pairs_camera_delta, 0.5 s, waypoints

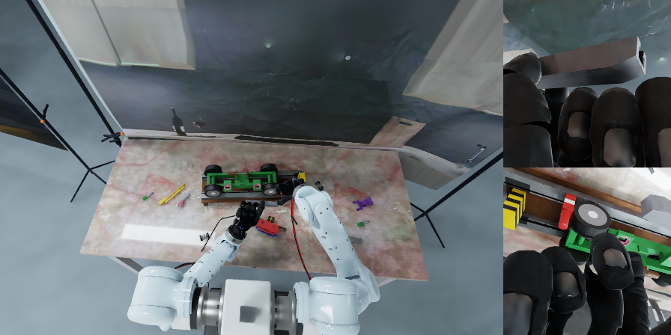R 111 125 1105, -48 58 66, -12 70 -71, 30, tips -33 -121 202, -7 -161 190, -7 -127 125, 12 -123 117, 18 -112 91. L 47 151 1139, 78 -43 45, -1 -73 -68, 14, tips -2 133 207, 11 145 193, 4 121 123, 13 120 110, 29 119 94. Camera 1274, 0 -54 -84

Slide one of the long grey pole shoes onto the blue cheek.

R: position x=-27 y=+27 z=+35 rotation rx=+0.7 ry=-0.8 rz=-0.7 grip=+1 | L: position x=+0 y=+0 z=+0 rotation rx=+0.1 ry=+0.1 rz=+0.0 grip=-14 thumb thumb_x=+0 thumb_y=+0 thumb_z=+0 index index_x=+0 index_y=+0 index_z=+0 little little_x=+0 little_y=+0 little_z=+0
